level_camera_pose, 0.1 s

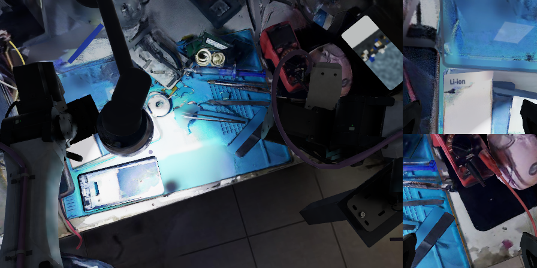R 191 761 227, 1 86 51, 100 3 -7, 89. L -251 795 207, -13 95 29, 90 -1 43, 83. Camera 875, 0 97 23, 100 0 0
R548690307501586551600503493089 L437699302487595529590499543083

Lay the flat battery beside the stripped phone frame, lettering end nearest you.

R548690307501586551600503493090 L438708300488597523590500544082
